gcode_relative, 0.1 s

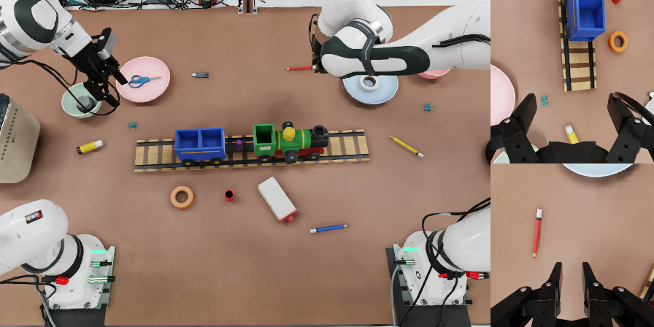R 581 -215 161, 17 0 -99, -95 -26 -16, 26. L 428 372 244, -25 -37 -89, -97 3 26, 87. Camera -94 16 1035, 36 1 -93, -1 -100 -1

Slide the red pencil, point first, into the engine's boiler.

T1 G91 G1 X6.7 Y-3.2 Z-4.6 A0.1 B0.6 C-1.0 S25.8
T2 G91 G1 X0.0 Y0.0 Z0.0 A0.0 B0.0 C0.0 S87.1
